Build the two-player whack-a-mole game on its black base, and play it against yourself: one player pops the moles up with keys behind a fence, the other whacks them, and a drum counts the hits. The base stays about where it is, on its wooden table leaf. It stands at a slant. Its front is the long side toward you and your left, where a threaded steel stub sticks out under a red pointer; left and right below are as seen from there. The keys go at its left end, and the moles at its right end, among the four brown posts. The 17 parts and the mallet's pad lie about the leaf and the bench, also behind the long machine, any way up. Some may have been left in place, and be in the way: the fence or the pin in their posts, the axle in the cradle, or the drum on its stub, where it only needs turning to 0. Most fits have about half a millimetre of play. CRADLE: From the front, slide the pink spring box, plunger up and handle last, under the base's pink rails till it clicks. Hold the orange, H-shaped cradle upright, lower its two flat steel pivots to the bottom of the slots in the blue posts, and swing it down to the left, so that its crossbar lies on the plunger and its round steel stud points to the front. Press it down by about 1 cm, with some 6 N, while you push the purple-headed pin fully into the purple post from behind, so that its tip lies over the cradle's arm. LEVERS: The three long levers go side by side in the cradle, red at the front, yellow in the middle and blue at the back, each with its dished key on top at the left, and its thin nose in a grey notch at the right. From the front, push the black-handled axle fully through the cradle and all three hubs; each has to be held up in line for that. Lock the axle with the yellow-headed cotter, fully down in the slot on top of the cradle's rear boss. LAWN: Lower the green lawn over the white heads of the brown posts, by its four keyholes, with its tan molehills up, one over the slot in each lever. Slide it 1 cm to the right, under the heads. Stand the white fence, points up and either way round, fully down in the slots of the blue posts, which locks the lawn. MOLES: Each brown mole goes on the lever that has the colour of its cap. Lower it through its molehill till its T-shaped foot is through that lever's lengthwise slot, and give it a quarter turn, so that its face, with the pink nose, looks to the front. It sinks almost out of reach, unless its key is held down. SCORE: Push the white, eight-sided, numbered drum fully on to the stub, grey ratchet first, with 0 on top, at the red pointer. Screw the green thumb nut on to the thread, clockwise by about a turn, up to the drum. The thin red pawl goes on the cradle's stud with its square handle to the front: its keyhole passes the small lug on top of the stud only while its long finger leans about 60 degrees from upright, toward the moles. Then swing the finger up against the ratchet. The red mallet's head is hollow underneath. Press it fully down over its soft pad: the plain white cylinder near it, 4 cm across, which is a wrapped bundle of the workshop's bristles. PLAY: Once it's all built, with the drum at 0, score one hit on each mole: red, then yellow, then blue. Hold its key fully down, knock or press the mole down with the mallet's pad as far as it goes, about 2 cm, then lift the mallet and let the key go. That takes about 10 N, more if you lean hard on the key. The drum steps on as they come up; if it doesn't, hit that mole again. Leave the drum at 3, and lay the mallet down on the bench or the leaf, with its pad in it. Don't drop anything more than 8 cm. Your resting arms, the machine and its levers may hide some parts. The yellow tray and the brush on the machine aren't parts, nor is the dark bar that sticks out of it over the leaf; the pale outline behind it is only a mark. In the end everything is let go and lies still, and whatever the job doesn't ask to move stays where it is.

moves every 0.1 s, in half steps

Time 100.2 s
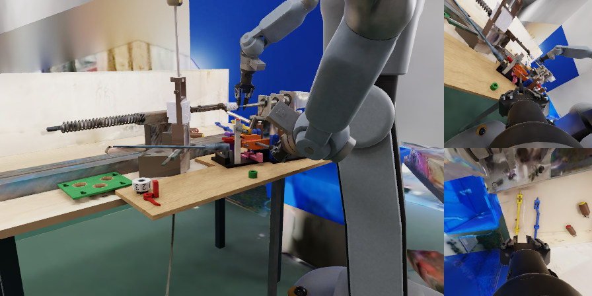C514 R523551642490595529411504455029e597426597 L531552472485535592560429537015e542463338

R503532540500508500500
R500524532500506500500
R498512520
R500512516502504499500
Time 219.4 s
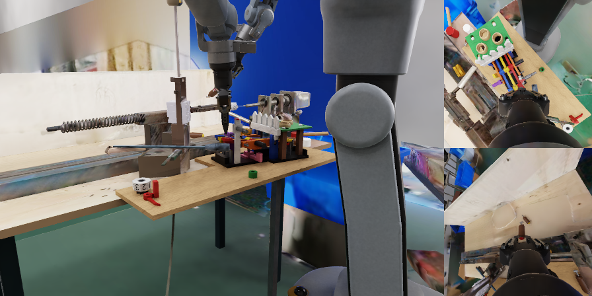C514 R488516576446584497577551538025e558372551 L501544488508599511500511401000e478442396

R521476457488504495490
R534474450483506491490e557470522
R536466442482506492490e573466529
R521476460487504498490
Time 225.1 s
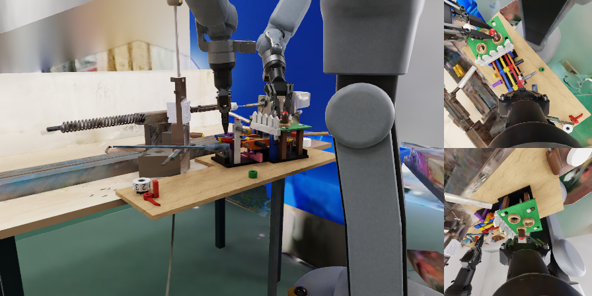C514 R539537509501569428600503505025e583410591 L501544488508599511500511401000e478441396

R500516500e504522507
R500514500
R500512500
R500510500
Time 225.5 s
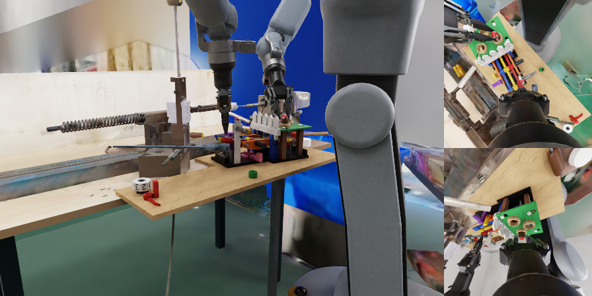C514 R539539509501569428600503505025e583413592 L501544488508599511500511401000e478441396

R500510500
R500510500
R500506500e505510504
Re506508503
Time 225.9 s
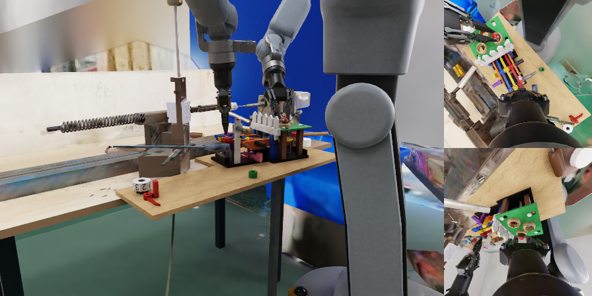C514 R539541509501569428600503505025e583415592 L501544488508599511500511401000e478441396

hold
hold
hold
R500500500500500500515
R500500500500500500515
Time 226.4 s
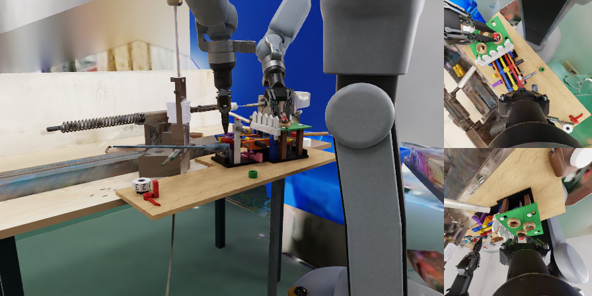C514 R539541509501569428600503505030e583415592 L501544488508599511500511401000e478441396

R500500500500500500513
hold
hold
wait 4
R500490512 L499512498
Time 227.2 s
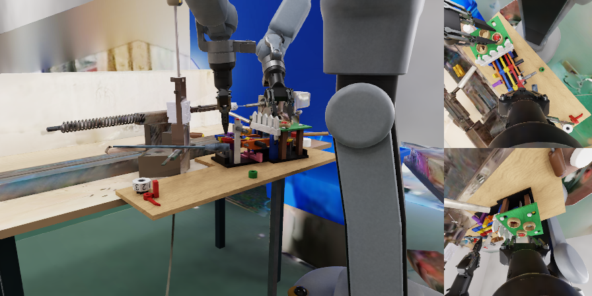C514 R540540509501569428600503505039e584415592 L501544488507599511500511401000e478441397

R499480522 L499526498
R495474526 L500534496
R496474528 L501532497
R497484518 L501520497
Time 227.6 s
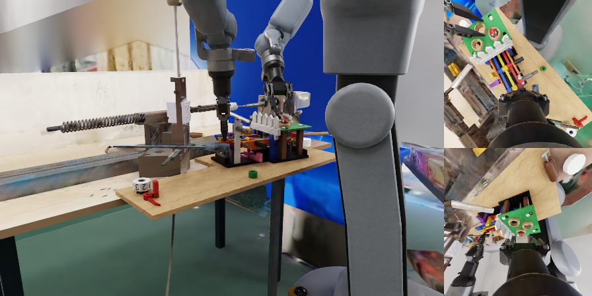C514 R539536514501569428600503505039e589412593 L501550487507599511500511401000e478443397

R501486509506512499506e542494508 L501520497
R505484504510520497506e559488510 L502522499
R506478494506518499505 L502522496
R505484493509520499500 L503512498e504512495
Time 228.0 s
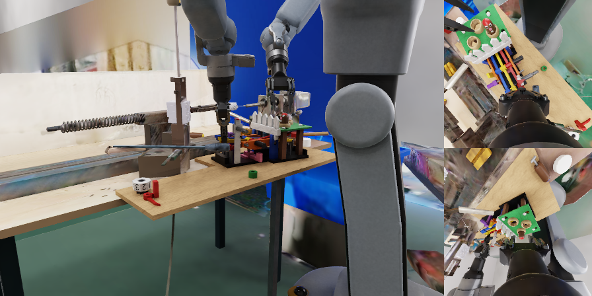C514 R539533516494574433600502493044e597410594 L501553487507599511500511401000e478445398

R508490493515526498500 L502504499e503510494
R509490488517528497500
R507488484517526497500
R506488483517520497500
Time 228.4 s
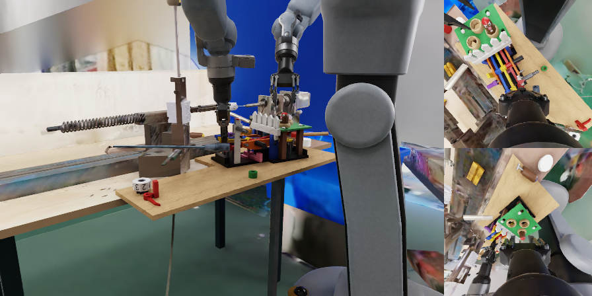C514 R541532517483583446596502473045e604407595 L501553487507599511500511401000e478446397

R508488482515514498500
R506488483513512499500
R504490486506506499500
R503494489
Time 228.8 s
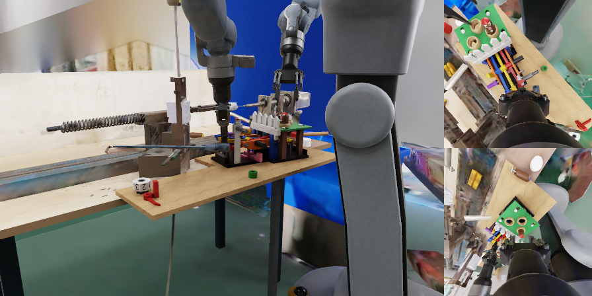C514 R542530515481586454594503466045e605406594 L501553487507599511500511401000e478446397

hold
hold
R497512490502500503500
R494522482504500507500
R501524478505498504500
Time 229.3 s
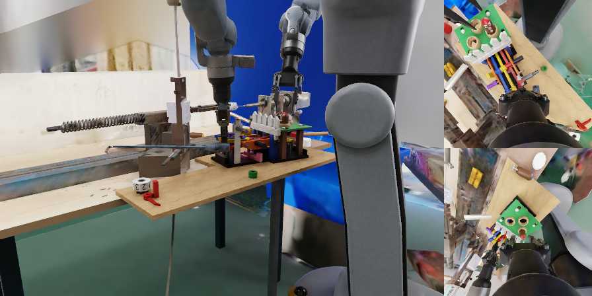C514 R541533513478587455594507466045e601407594 L501553487507599511500511401000e478446397

R502520480
R499514487501500502500
R499512491
R498512492
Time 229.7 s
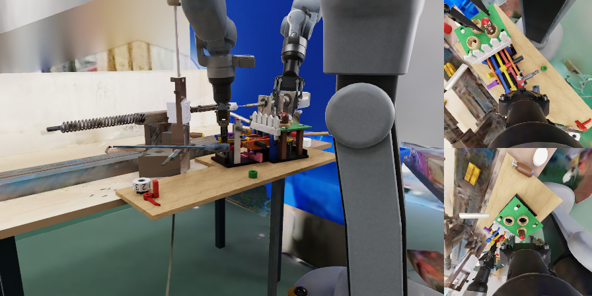C514 R541536510477587456594508466045e597409594 L501553487507599511500511401000e478446397

R499510494
R497510495
R497512495
R497510495
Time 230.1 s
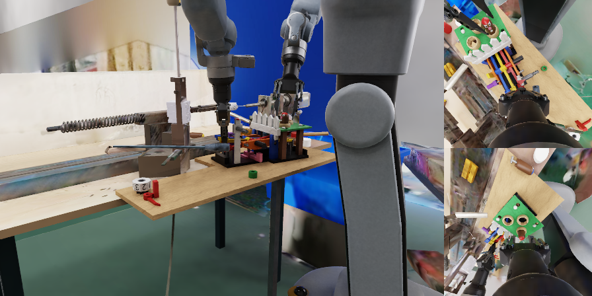C514 R540538509477587456594508467045e594410594 L501553487507599511500511401000e478446397

R497506499501500502460
R498502501501500502460
R500502500500500500466
R500502500500500500476
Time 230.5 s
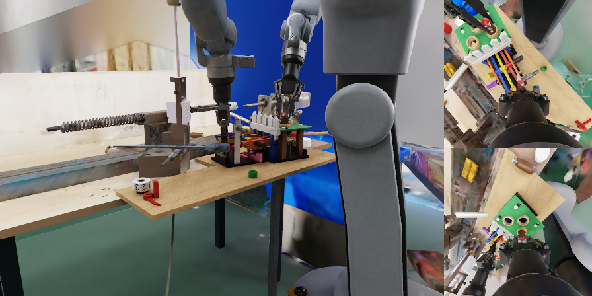C514 R540538509477587456594508467026e593411594 L501553487508599511500511401000e478446397

R502500499500500500476
R503500501500500500476
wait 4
R502500499497490495490
R502500499493480492490
R501500502496470493490
R503500501499466498490
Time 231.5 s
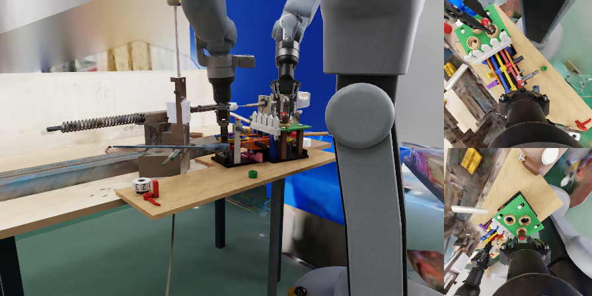C514 R540538508487586451598504482026e588408592 L501553487508599511500511401000e478446397

R503500501500464500490
R503502501502462499490
R503502501502462499490
R503502501502462499490
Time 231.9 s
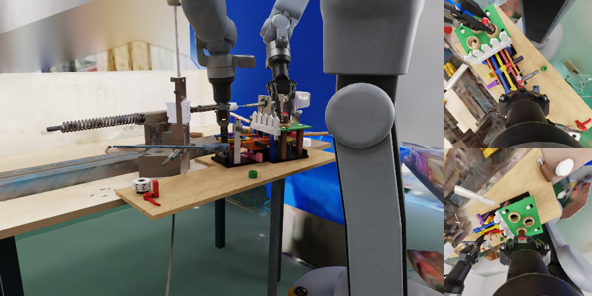C514 R539538507500586449600505509026e579406589 L501553487508599511500511401000e478446397

R503502501502462499490
R503502501502464499490
R503502501499464498490
R503502501499462498490
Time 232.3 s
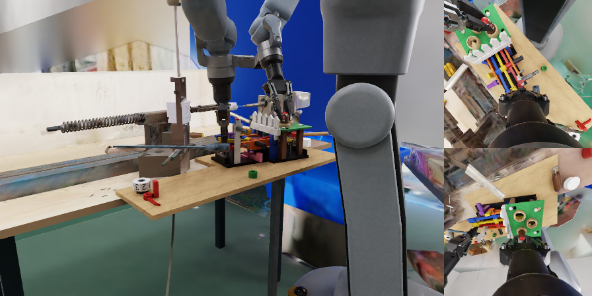C514 R539538506514586451594505535026e570404584 L501553487508599511500511401000e478446397

R503502501502462499490e445488465
R503502501502462499490e444484459
R503502501502462499490
R504502502500462500490
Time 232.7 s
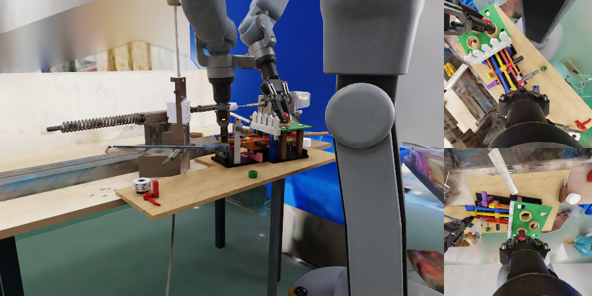C514 R540538505526586457581504559026e560402577 L501553487508599511500511401000e478446397

R503502501500462500490
R503502501502464499490e456494461
R503502501502462499490e456496461
R502500503502462499490
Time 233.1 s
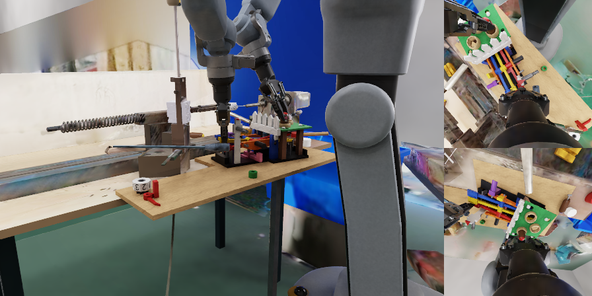C514 R540538504537587466562504578026e552402570 L501553487508599511500511401000e478446397

R502502503502462499490
R502502503502462499490
R504502502502462499490e481526490
R502502503500462500490e486534499
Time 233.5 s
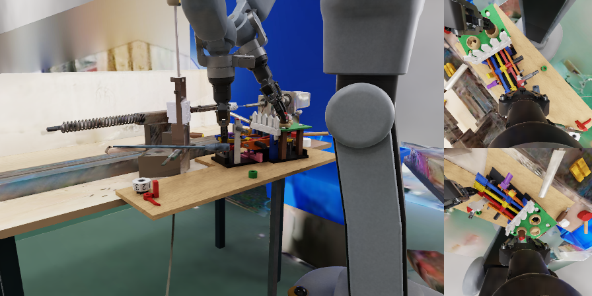C514 R541538503544587478539504592026e547404566 L501553487508599511500511401000e478446397

R503502501499478498490
R502502499501494497490
hold
hold
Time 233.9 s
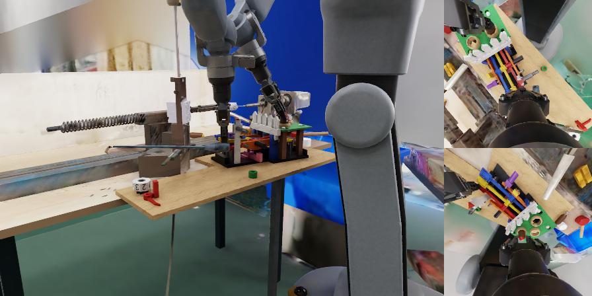C514 R541538503546586480534503594026e546406566 L501553487508599511500511401000e478446397

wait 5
R503500501500500500514
R503500501500500500514
R502500499500500500512
hold
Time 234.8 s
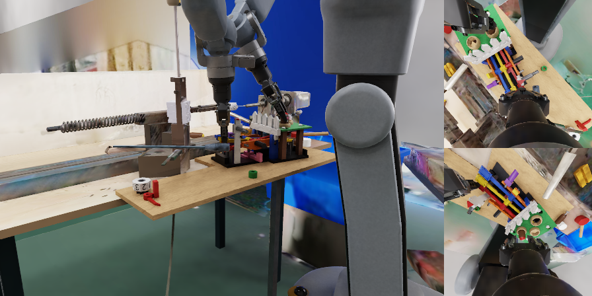C514 R542538503547586481533503594038e546406566 L501553487508599511500511401000e478446397

hold
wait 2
L500488500
L501474502
R490486503e514510520 L500464504
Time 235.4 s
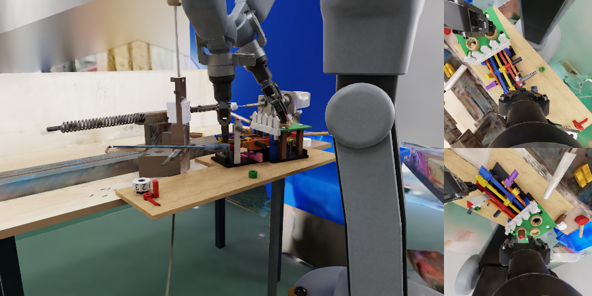C514 R542538503547586481533503594038e546406566 L501551486508599510500510401000e478445397

R484474505e520506526 L497460511
R478468501 L496460509
R476466502 L498460508
R481478504 L496472509
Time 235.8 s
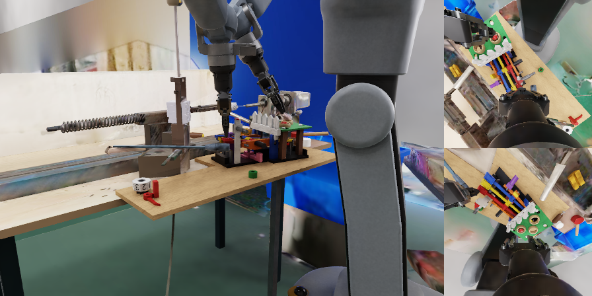C514 R539532504547586481533503594038e548406568 L502546486508599510500510401000e478443396

R490492503e510508513 L496484509
Re508512514 L497490506
L495490507
L495492507
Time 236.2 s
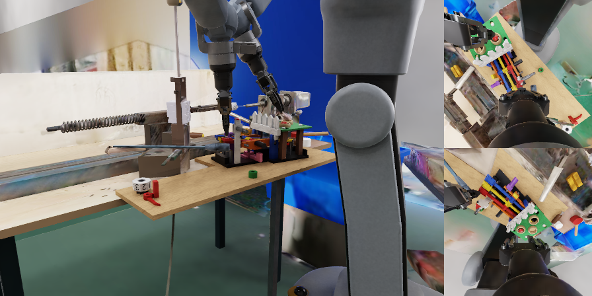C514 R538532504547586481533503594038e550406570 L502545487508599510500510401000e478442396

L495492507
L495492507
L495492507
R490478515500514496500 L495492507
R480454530501528490500 L496494505
R469452546503536489500 L498496504
R471460545503536489500e543502538
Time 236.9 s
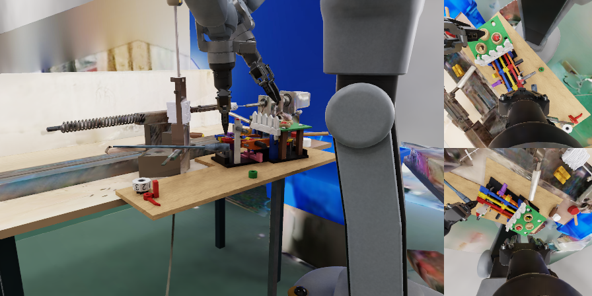C514 R535524510549583472551499586038e555402573 L501544487508599511500511401000e478442396

R473470546504538491500e543514542
R474476534502540492500
R475480536504538491500
R475484540505538493500
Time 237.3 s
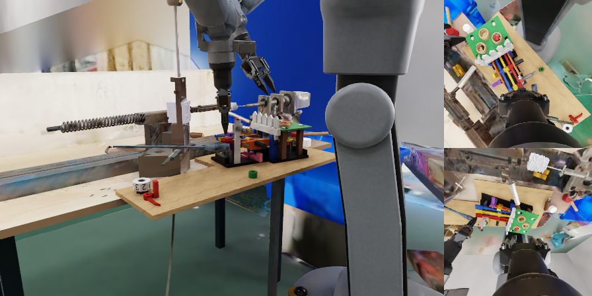C514 R530520517546580462570494572038e561404578 L501544487508599511500511401000e478442396

R472486539505538493500
R474488538505538493500
R474492538506538494500
R475492540506540494500
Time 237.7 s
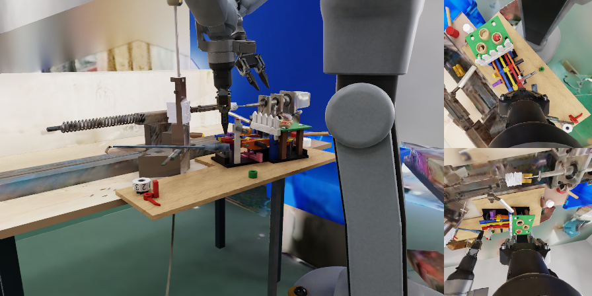C514 R524518527537580452588488546038e567403582 L501544487508599511500511401000e478442396

R475494536505536493500
R479496531504530495500
R483498526504524495500 Le498488501
R490498515502514499500 Le498488501
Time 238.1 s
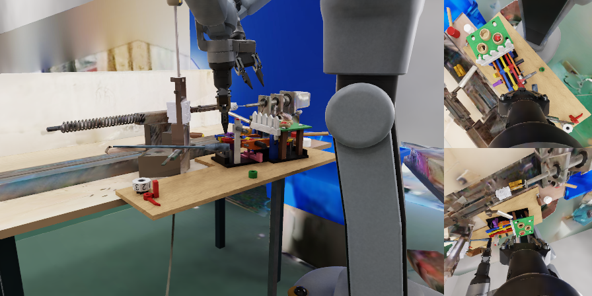C514 R521517533530580447594483528038e570402584 L501544488508599511500511401000e478441396

R491498512502510499500
R491498512501512497500e498486492 L502504496
R489500513501514497500e495484491 L502502496
R488500516503512498500
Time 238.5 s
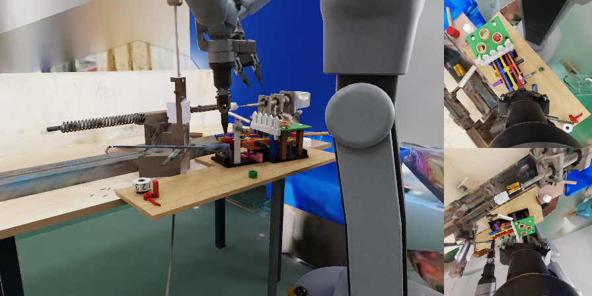C514 R520517536527579445596481520038e571401583 L501544488508599511500511401000e478441396

R489500513503512498500
R489498513502512499500
R492498510500508500500
R494500506e496488493
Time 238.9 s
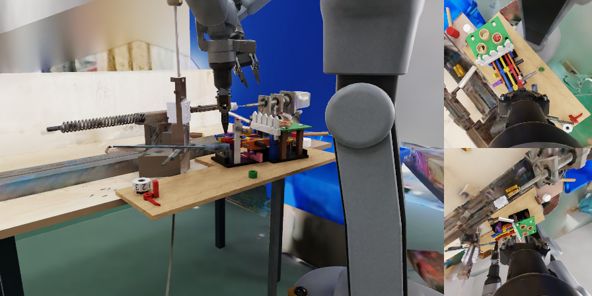C514 R518517538524579444597480514038e571401583 L501544488508599511500511401000e478441396

Re492488491
hold
hold
hold
R486498515502516496500
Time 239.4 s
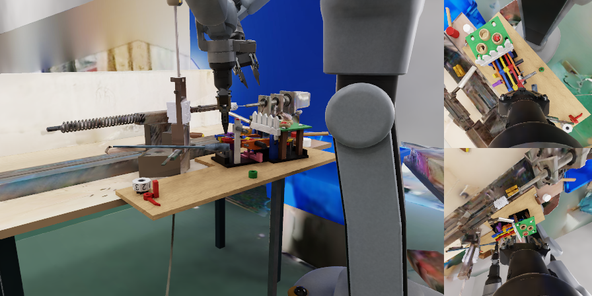C514 R518517538524579444597479512038e571400583 L501544487508599511500511401000e478441396

R474498531503532494500
R469500546505538493500
R470502548505540493500
R469502546504540491500e505496501
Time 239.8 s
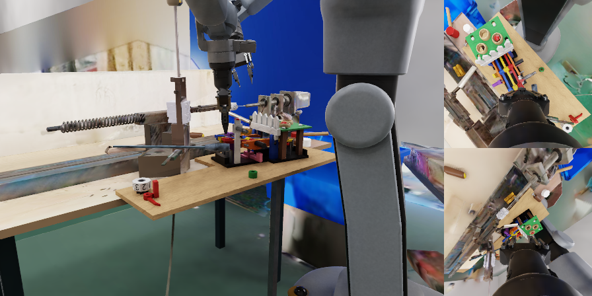C514 R513517547513580441595474485038e573400584 L501544487508599511500511401000e478441396

R469502546504538491500e502496499
R466506550504538491500
R467504547504538491500
R470510552504538491500
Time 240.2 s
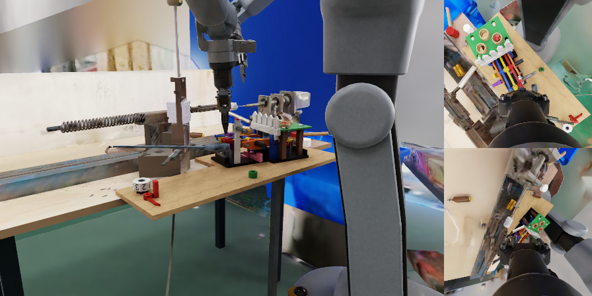C514 R507517557502581441586468460038e574401585 L501544487508599511500511401000e478441396

R468510549504538491500
R469512550503538489500
R469512550503538489500
R469516550503538489500
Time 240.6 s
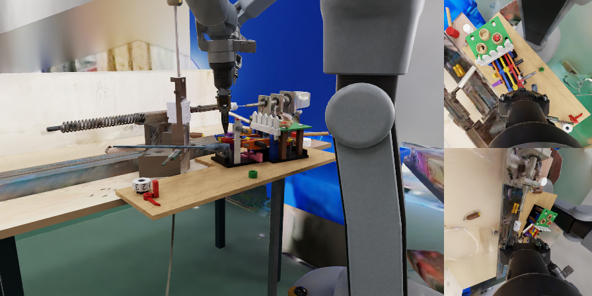C514 R501519566493582443569463438038e574403585 L501544487508599511500511401000e478441396

R471518549501538490500
R471522549501538490500
R470524552503538489500e487514498
R471526549502538487500e485516497
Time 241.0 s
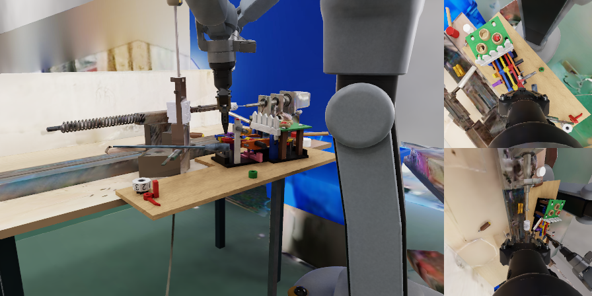C514 R496523576484583447546459421038e573406586 L501544487508599511500511401000e478441396

R472530547503538489500
R471534545503538489500
R473534541501536490500
R470540540502538492500
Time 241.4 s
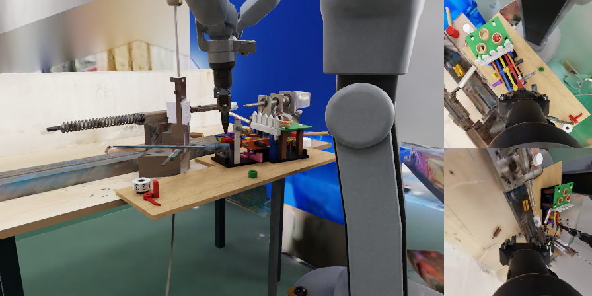C514 R492529585476586454519458411038e571411586 L501544487508599511500511401000e478441396

R473544537502538492500
R477552532502538492500
R477556532503538494500e484522496
R480562525503536494500e480522493
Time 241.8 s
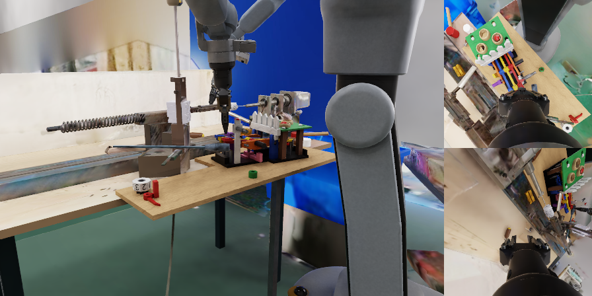C514 R487539591468588464492459409038e569416587 L501544487508599511500511401000e478441396

R485568525507534492500
R494546513503520494500
R492538502501516497500
R485538506503520498500
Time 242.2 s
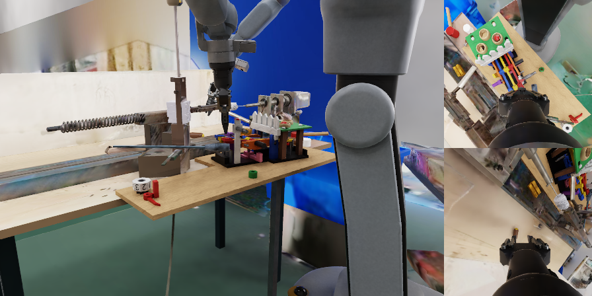C514 R485549594466590472474463411038e567420586 L501544487508599511500511401000e478441396

R492542502503518498500e482512492
R494534497502514499500e480508489
R502522499501506497500
R503518501501506497500
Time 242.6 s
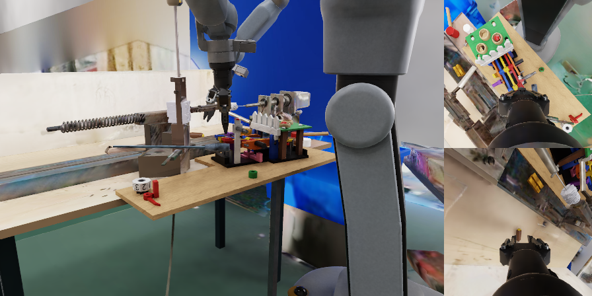C514 R484554594464590477466464413038e565422585 L501544487508599511500511401000e478441396

R498520501502508499500
R497520499502506499500
R499518494500504500500
R495514496500504500500
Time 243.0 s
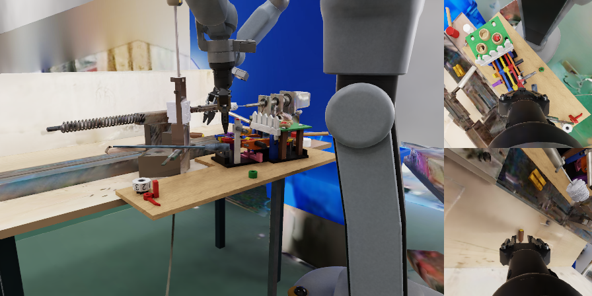C514 R484558595464591479462465414038e564424585 L501544487508599511500511401000e478441396

R496514498502506499500e486500492
R496514498e485500490
R501512497502502499500
R502506499
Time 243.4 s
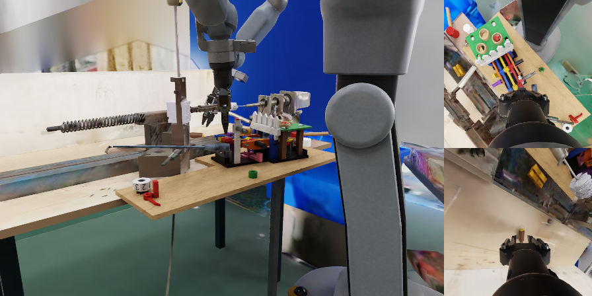C514 R483559595463591481459466415038e562424584 L501544487508599511500511401000e478441396

R503504498
R503502498
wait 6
R494516494
R488528491
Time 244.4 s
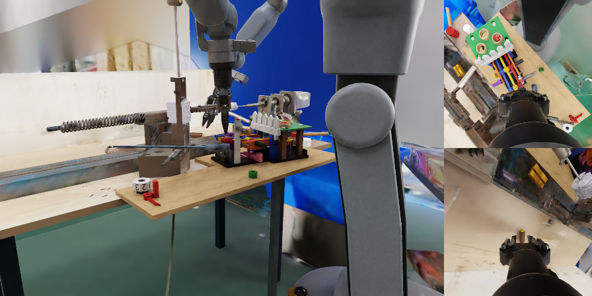C514 R483562594464591481459466415038e562426583 L501544487508599511500511401000e478441396

R486530487
R482520489498502501500
R484516493
R491510496
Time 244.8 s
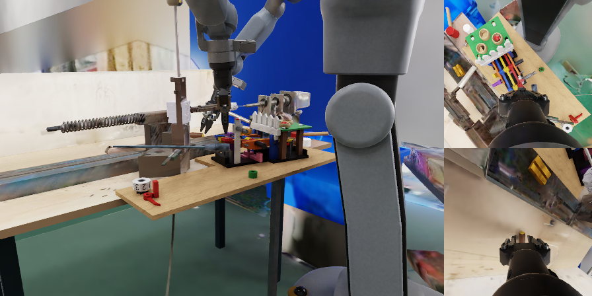C514 R481566592463591481458466416038e559430582 L501544487508599511500511401000e478441396

R493506495
R490506494
R492508493
R490510494e484508488
